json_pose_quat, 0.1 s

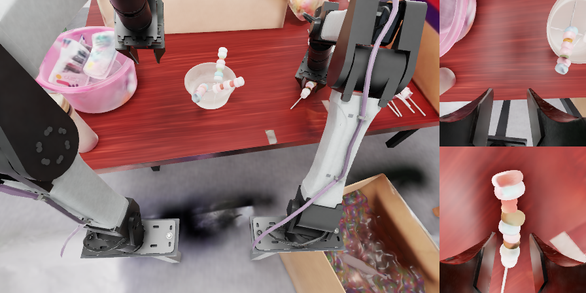R 459 -327 22, 31 -32 -90, -54 -83 11, 42. L 355 146 226, 48 9 -87, 6 -100 -7, 43. Camera -83 -3 566, 50 -3 -87, -3 -100 1
{"right": {"position": [0.459, -0.327, 0.022], "rotation": [0.115, 0.936, -0.267, 0.198], "gripper": 0.042}, "left": {"position": [0.355, 0.146, 0.226], "rotation": [0.042, -0.967, -0.018, -0.251], "gripper": 0.043}}

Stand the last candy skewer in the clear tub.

{"right": {"position": [0.460, -0.327, 0.022], "rotation": [0.114, 0.936, -0.266, 0.199]}}
